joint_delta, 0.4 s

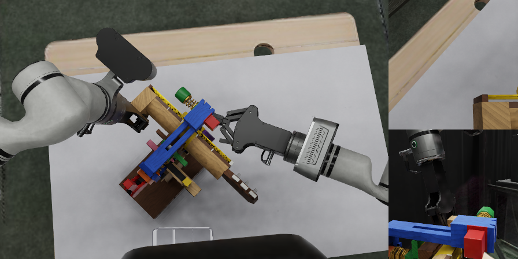R joints 16 90 -159 -65 23 -45 15, 314 -48 231, 48 85 -21, 87 -49 0, 0. L joints -47 -94 122 91 123 80 -187, 347 103 216, 15 -19 -97, -77 -64 1, 26. Camera 147 14 1018, 19 -2 -98, -11 -99 0

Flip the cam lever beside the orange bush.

R550343491367411502681500 L500501501501499502500474
